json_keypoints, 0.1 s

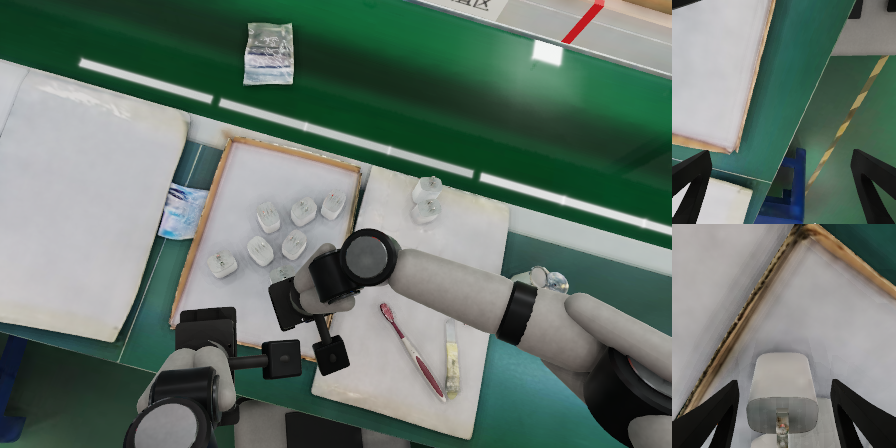R 382 47 57, -1 0 -100, -25 97 0, 59. L 302 179 148, 0 0 -100, -100 1 0, 89. Camera 304 88 796, 26 -13 -96, -10 -99 11
{"right": {"points": [382.6, 46.6, 176.6, 391.5, 8.1, 56.5, 372.1, 84.9, 56.6]}, "left": {"points": [302.0, 178.8, 268.3, 247.1, 179.5, 148.4, 356.1, 177.9, 148.1]}}

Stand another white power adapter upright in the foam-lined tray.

{"right": {"points": [386.0, 45.5, 184.0, 395.7, 5.5, 64.4, 376.4, 83.0, 63.6]}}
